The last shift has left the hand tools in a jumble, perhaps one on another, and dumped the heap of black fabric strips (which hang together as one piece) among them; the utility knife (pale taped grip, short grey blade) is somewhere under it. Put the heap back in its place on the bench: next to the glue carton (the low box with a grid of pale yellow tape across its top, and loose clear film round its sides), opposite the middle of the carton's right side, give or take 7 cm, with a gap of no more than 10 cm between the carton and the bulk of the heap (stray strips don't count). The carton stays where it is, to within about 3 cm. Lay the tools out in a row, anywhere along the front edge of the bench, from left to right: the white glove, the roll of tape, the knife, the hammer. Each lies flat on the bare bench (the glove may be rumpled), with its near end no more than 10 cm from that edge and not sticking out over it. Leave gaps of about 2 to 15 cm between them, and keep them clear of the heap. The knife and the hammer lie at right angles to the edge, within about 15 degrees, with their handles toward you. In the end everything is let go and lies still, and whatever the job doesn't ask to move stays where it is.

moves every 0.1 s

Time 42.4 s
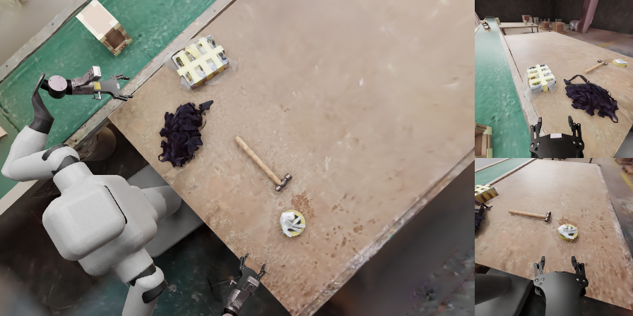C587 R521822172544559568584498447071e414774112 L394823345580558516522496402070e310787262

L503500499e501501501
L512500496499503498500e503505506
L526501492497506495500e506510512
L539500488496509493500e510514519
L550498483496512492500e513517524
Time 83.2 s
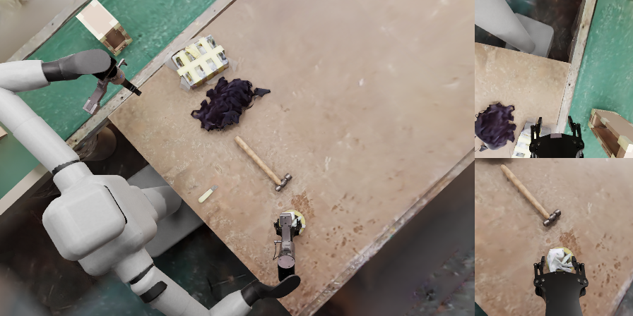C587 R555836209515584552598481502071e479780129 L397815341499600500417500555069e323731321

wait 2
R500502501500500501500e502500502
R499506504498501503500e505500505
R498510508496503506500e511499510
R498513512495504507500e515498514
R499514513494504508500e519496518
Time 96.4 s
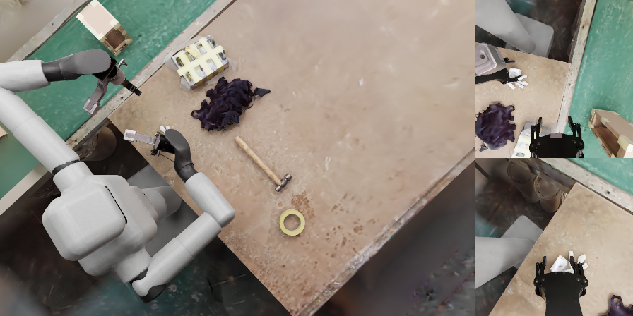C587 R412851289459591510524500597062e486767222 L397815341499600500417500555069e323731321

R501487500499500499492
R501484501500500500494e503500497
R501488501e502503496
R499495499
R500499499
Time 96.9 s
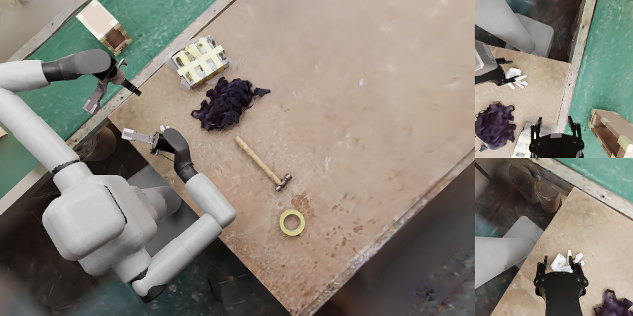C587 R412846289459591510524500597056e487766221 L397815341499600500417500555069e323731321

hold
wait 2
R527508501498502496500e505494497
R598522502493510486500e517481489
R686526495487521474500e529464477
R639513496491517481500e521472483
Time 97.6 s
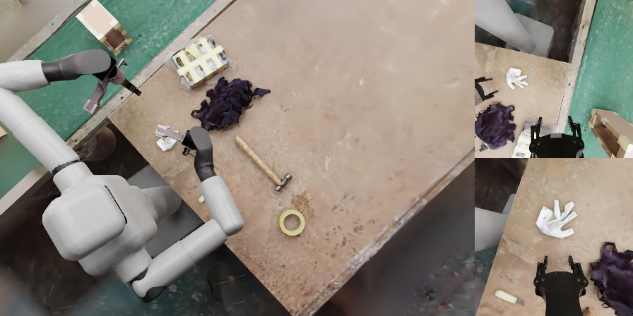C587 R447853288476597504537505593056e492760217 L397815341499600500417500555069e323731321

R660492479491520480500e521467478
R603491480493512488500e513477485
R656472463493523481500e518468474
R653456443491524483500e516465472
R618464459495519486500e511474478
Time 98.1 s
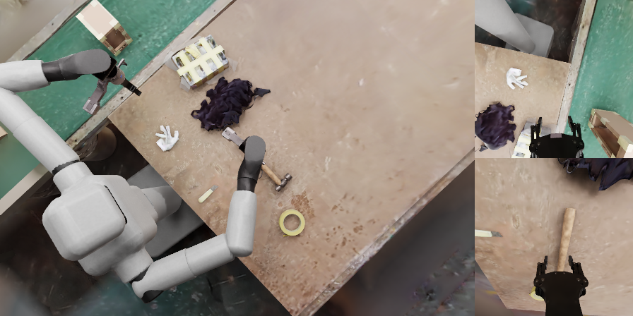C587 R523843270506599492569502572056e501745205 L397815341499600500417500555069e323731321

R557475476498509493500e504486489
R520490489498503498500e501494496
R515493494500503498500
hold
hold
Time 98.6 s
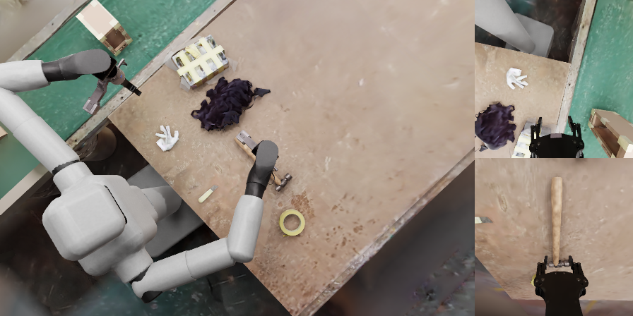C587 R532839266509599490573500569056e502742203 L397815341499600500417500555069e323731321

hold
hold
R501505500
R502512498
R501514497
R501515497
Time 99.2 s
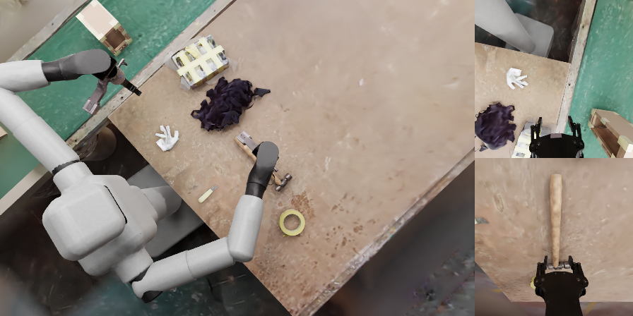C587 R533842265509599490573500568056e502744203 L397815341499600500417500555069e323731321

R502515497e498503506
R502515496e497502506
R503513496
R503513497
R501515497
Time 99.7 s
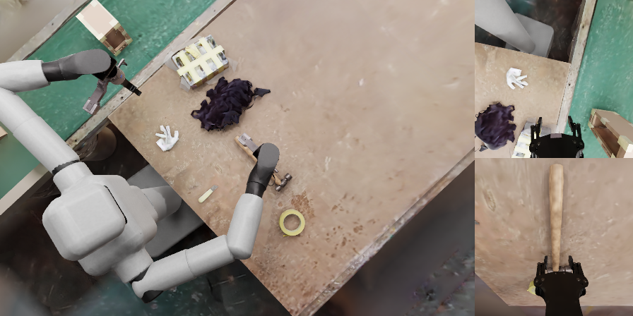C587 R534848264510599490573500568056e502746205 L397815341499600500417500555069e323731321

R501515496
R501516497
R502515496
R502514496
R502514497499499500500
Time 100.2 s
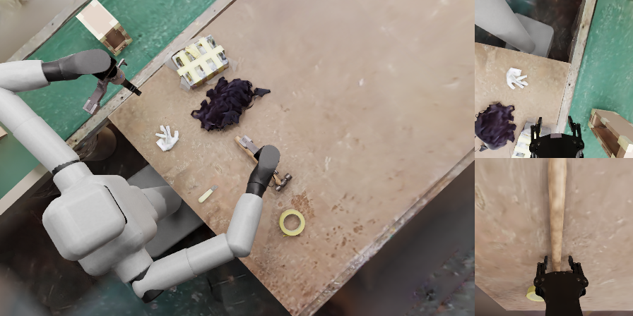C587 R535854263509599490573500568056e501750205 L397815341499600500417500555069e323731321

R501514497
R500510498
R500508498
R501509499
R500507498500500500460
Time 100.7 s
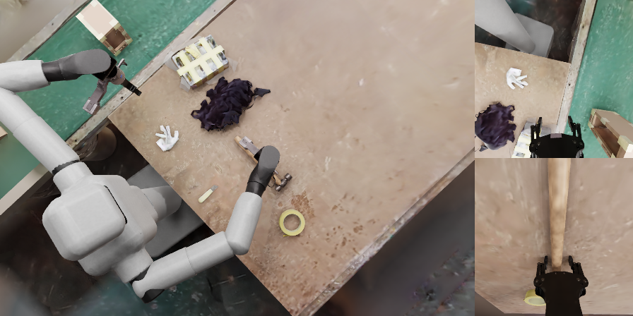C587 R535859262510599490573500569050e500753206 L397815341499600500417500555069e323731321

R500504498500500500460
R500501499500500500460
R500501500500500500474
R500501499500500500476
R500501499500500500476
R500501500500500500476
R500495500
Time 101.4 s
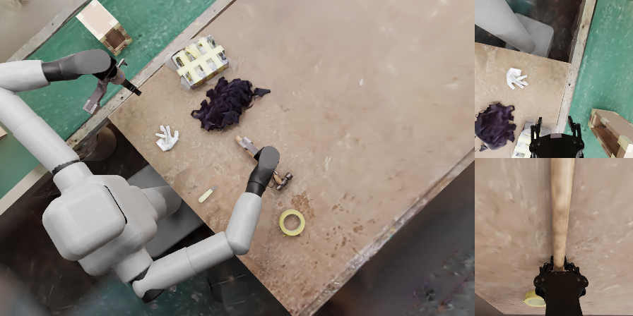C587 R535859262509599490573500569024e500753206 L397815341499600500417500555069e323731321

R500489500
R501484500
R503481502
R502481502
R501481502
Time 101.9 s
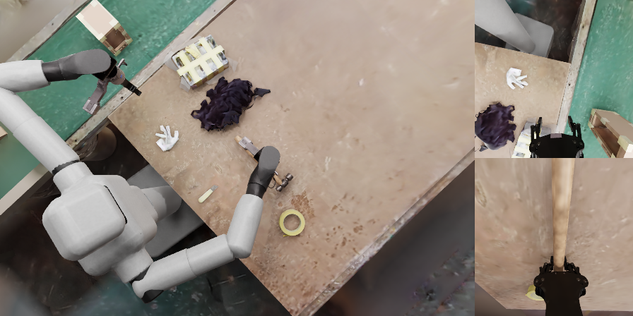C587 R535853261509599489572501569024e502749204 L397815341499600500417500555069e323731321

R502487502
R502493502
R501497502
R501497502
R501497502
R501497502
R501497502
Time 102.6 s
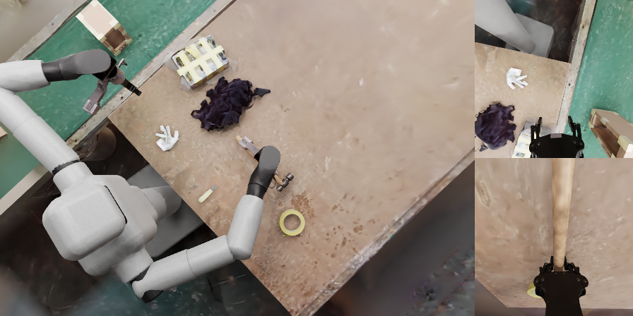C587 R535852262509599490572500569024e502748204 L397815341499600500417500555069e323731321

R501498501
hold
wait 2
R501500499500498500490e500500500
R504501497500494499490e502499496
R507502493500487497490e504499490
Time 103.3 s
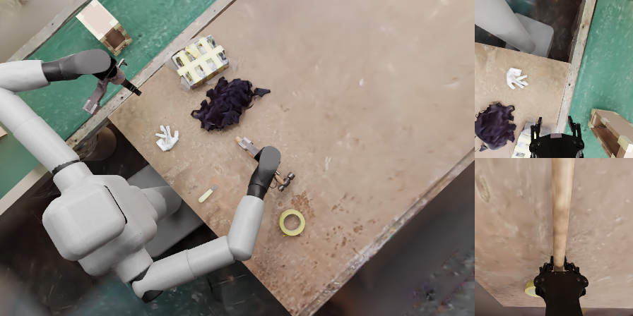C587 R536851262510599490570500571024e502747203 L397815341499600500417500555069e323731321

R507504489500481497490e506498483
R505504487500477497490e508498478
R502503487501472498490e508497474
R497503487501469499490e508496471
R491503485500467499490e507496468
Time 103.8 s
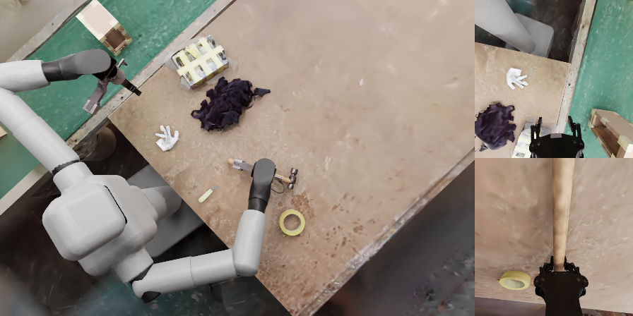C587 R538853255520598499525496597024e506746190 L397815341499600500417500555069e323731321

R484502484500465500490e506497466
R477501483500464502490e505497464
R473499481500465502490e503496464
R470498479499466502490e501496466
R469497478498468503490e500497468
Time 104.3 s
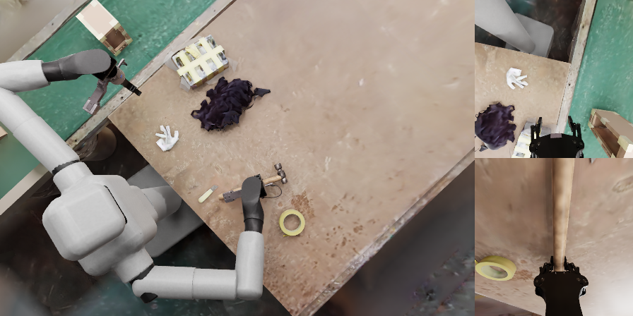C587 R527853245516598508463498593024e508744174 L397815341499600500417500555069e323731321

R470497478497472502490e498498471
R473496480498476502490e498499474
R476496483498480502490e497499478
R483496486498486501490e498499484
R489497492499491501490e498499490
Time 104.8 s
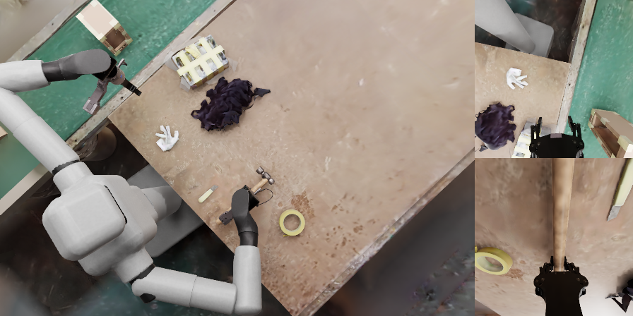C587 R518851236511599509434501575024e507744163 L397815341499600500417500555069e323731321

R494499497500496501490e499499495
R497500500
R497500500
R497500500
R498501500
R498501500
R498501499
R498501499
hold
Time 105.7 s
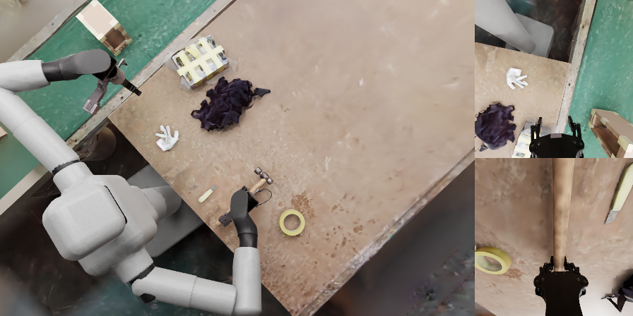C587 R517851236510599509431500573024e507744162 L397815341499600500417500555069e323731321

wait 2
R500506500
R500512500
R500512499
R500512499
R501514500
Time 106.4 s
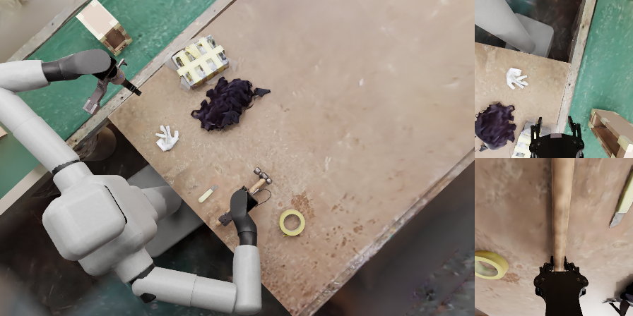C587 R516856236510599509431500572024e507746164 L397815341499600500417500555069e323731321

R501512500
R500509500
R500508500
R501505500500500500520
R501502500500500500520
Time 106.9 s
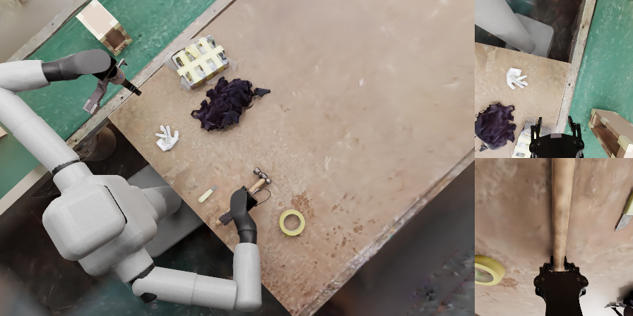C587 R516859236510599509431500572025e507748165 L397815341499600500417500555069e323731321

R501501500500500500517
R501501500500500500505
hold
hold
hold
R500494499
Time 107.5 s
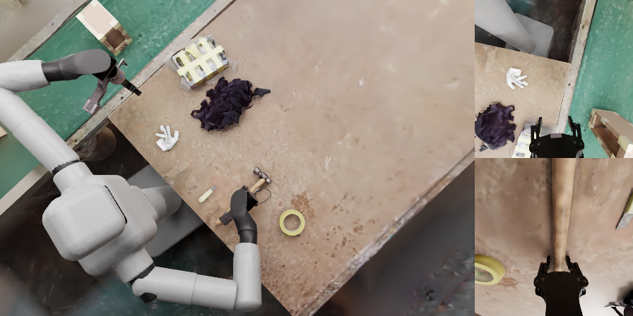C587 R516859236510599509431500572042e507747165 L397815341499600500417500555069e323731321

R499488499
R500484501
R501485501
R501485501500500499507
R501485500500501499507
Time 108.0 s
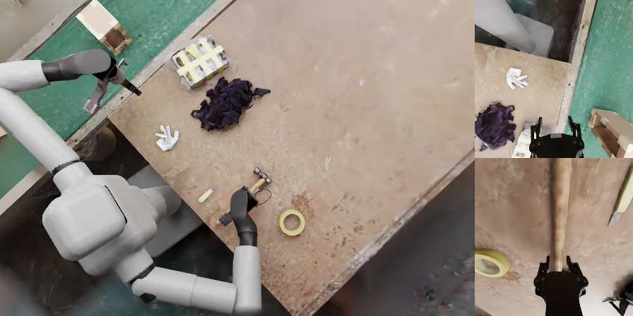C587 R516853235510599509431501572046e507745163 L397815341499600500417500555069e323731321

R500484501501500500505
R501485500
R501491500
R500496501
hold
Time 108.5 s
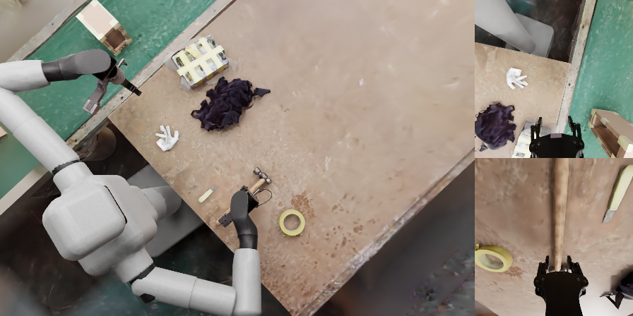C587 R516848236510599510431500572049e506743160 L397815341499600500417500555069e323731321

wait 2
R516500493500506499500e499501494
R554502470502520497500e495504477
R595504434503535495500e488506458
R610505399503543493500e482507449
R596503387502541492500e480506453
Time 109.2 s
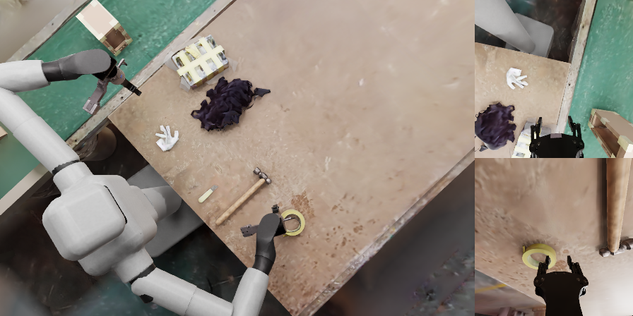C587 R552849208522597506472500596049e502745147 L397815341499600500417500555069e323731321

R560501411501529495500e484504467
R523500459500513498500e493502486
R504501491
hold
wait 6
R501506501
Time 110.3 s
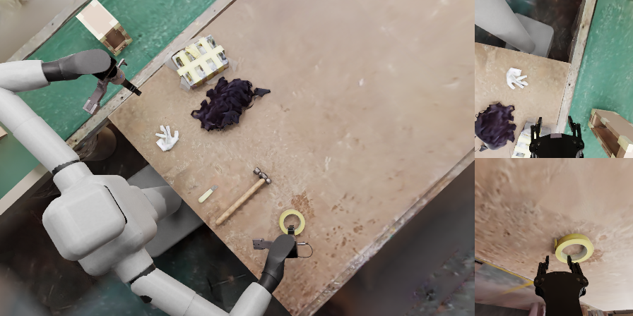C587 R563849192526597503490500599049e499746140 L397815341499600500417500555069e323731321

R502512501
R503514499
R502514498
R503514498
R503514498
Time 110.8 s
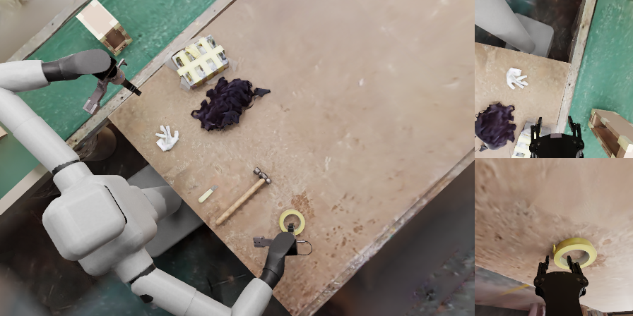C587 R564856193526597503490500599049e500748143 L397815341499600500417500555069e323731321

R503512498
R502510498
R501506498500500500460
R501503498500500500460
R501501498499500500462
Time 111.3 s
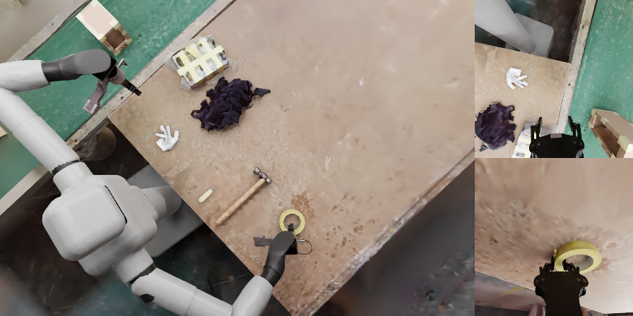C587 R564859193526597503489500599021e501749145 L397815341499600500417500555069e323731321

R501500498499500500480
R501500498500500500480
R500500498500500500480
R500494498
R500488498
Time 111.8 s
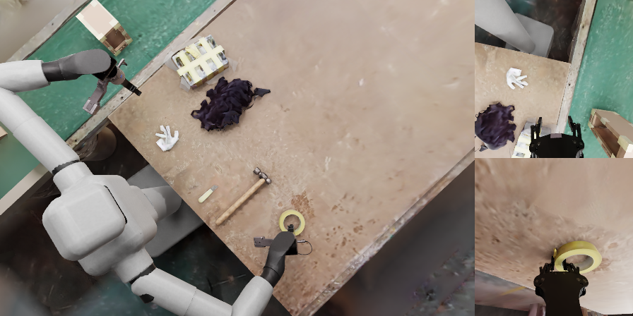C587 R564858192526597502489501599021e501749144 L397815341499600500417500555069e323731321

R501485501
R501484503
R501483503
R502484503
R502484503
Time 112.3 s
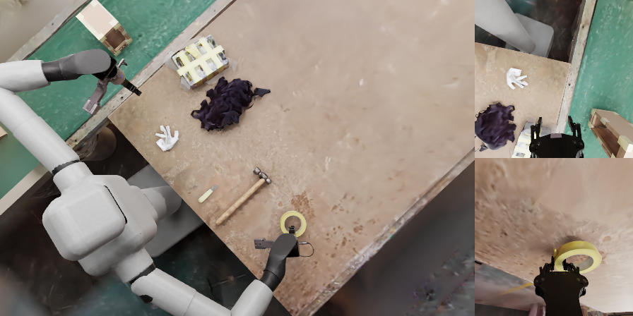C587 R564851191526597502489501599021e500746142 L397815341499600500417500555069e323731321

R501483503
R501483503
R501489503
R501495502
R501498502
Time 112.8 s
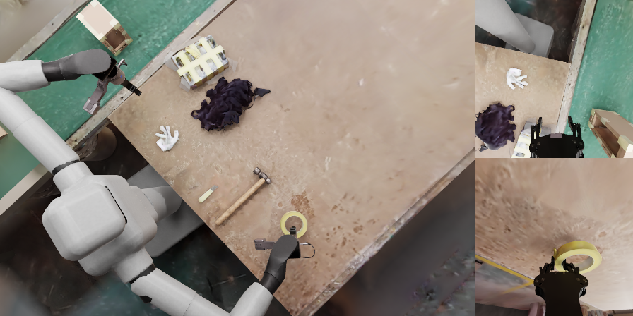C587 R564847192526597502489500599021e499745140 L397815341499600500417500555069e323731321

R501498502
R501498502
R501498502
R501498502
R500499501
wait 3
R496500511500496500490e502500504
R483501541500485500490e507500514
R461502580500470501490e514500529
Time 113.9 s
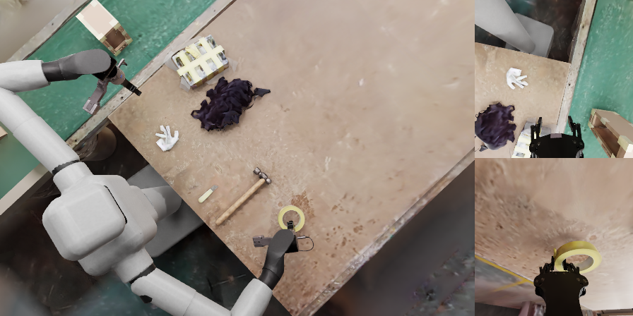C587 R560847202525597506475501597021e501745144 L397815341499600500417500555069e323731321

R434502610500457501490e518500543
R406501622500448501490e518499553
R379499617500442502490e515499560
R419499566500464501490e508500538
R412498552500464501490e504500539
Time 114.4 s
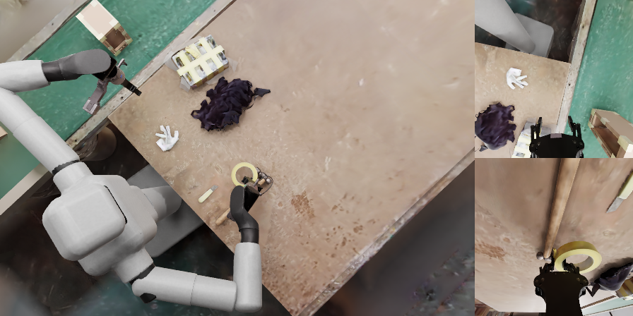C587 R517846250513597522413501550021e507745168 L397815341499600500417500555069e323731321

R386497551500453499490e503499551
R355494548500445502490e499499560
R378494522500453501490e496500551
R407495507500464501490e494500539
R443497499500478500490e496500524
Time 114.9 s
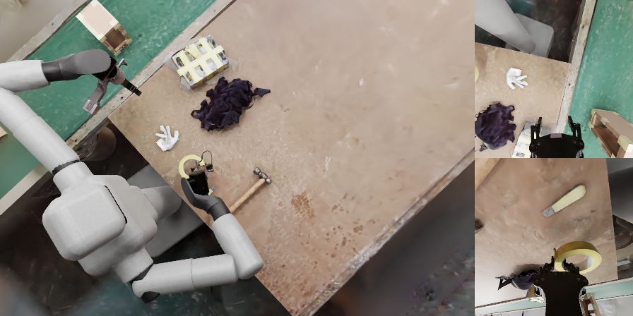C587 R463844265494597525403500477021e506745189 L397815341499600500417500555069e323731321

R477499498500491500490e498500510
R495500499
hold
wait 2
R500507500
R500513500
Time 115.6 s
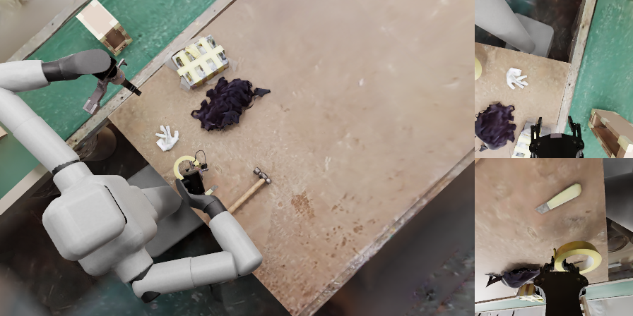C587 R460845265493597525404501472021e506745192 L397815341499600500417500555069e323731321

R499516499
R498517498
R499517499
R499517498
R499516499
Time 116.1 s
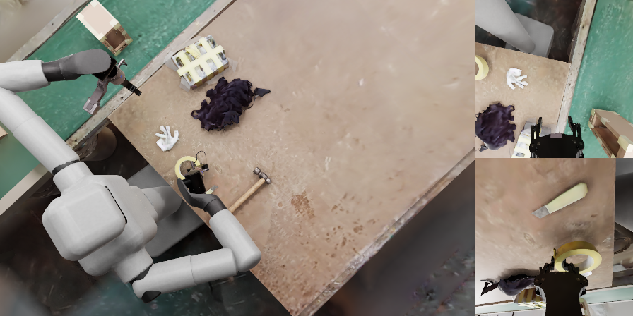C587 R460852265493597525404500472021e505749193 L397815341499600500417500555069e323731321

R499517499
R499516499
R499511498
R498508499
R499508500
